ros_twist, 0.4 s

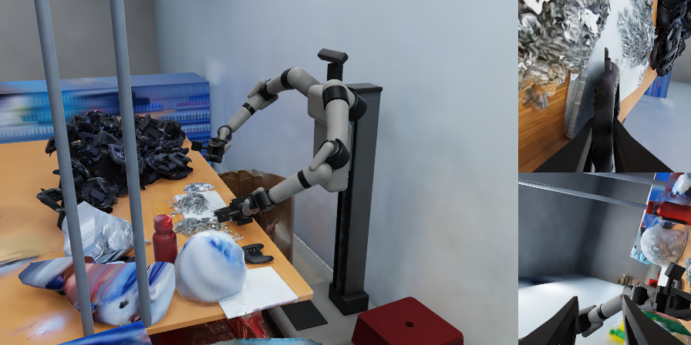R 436 -178 224, 43 86 27, 28 16 -95, 35. L 429 42 40, 25 -87 -42, 10 -41 91, 15. Camera 933 1689 832, -33 -88 -34, -94 35 0

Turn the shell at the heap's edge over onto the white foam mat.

right_twist: {linear: {x: 0.000, y: 0.001, z: 0.001}, angular: {x: 0.00, y: 0.00, z: 0.00}}
right_gripper: {position: 0.036}
left_twist: {linear: {x: -0.002, y: -0.002, z: -0.001}, angular: {x: -0.01, y: 0.01, z: 0.02}}
left_gripper: {position: 0.029}
